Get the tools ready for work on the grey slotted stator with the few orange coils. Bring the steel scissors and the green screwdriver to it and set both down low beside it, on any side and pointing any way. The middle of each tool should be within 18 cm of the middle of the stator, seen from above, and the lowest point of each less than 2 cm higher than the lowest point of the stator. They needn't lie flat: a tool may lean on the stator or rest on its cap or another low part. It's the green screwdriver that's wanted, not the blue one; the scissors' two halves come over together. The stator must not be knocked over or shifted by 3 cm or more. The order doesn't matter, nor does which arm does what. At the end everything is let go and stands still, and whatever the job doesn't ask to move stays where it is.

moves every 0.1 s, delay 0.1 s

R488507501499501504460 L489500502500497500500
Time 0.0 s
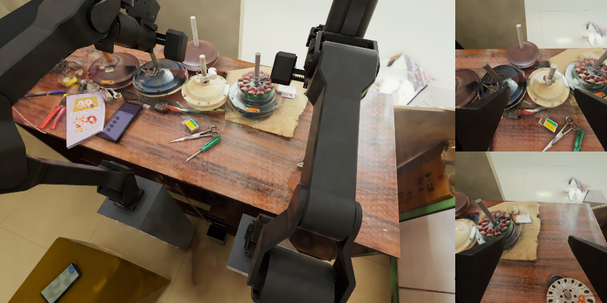C560 R549582349524565572595499469086 L456582379524567570594501466086

R477514502497502508460 L479500504500494500500
R459526504494506518460 L470500505500490500500
R447532505491508525482 L467500506500488500500
R440536505487512529500 L466500506500486500500
R442536504484515529500 L466499506500486500500
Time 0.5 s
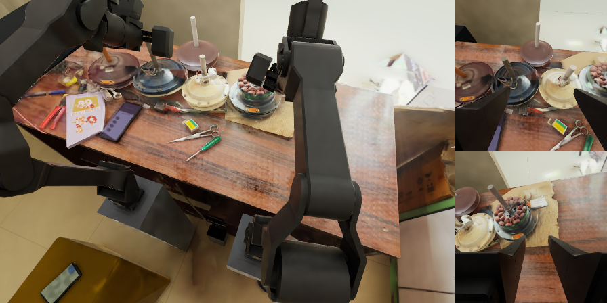C560 R532593350512577563589519460033 L444582382514567572598501480086

R441535505481518525500 L466500506500487500500
R441535504479520523500 L465499506500487500500
R441535503477522517500 L470500505500492500500
R442534504476524513500 L475499505500496500500
R440537504477523508500 L487499503
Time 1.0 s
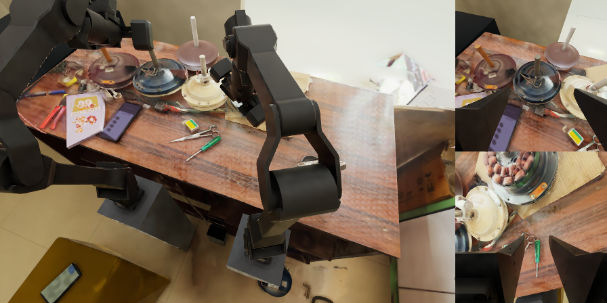C560 R502611351496595531559527424032 L428582384499568574600501500086

R441540504479523503500 L496499501
R447543504483519499500
R454545504487515498500
R473539503494508499500
R487533502498503500500
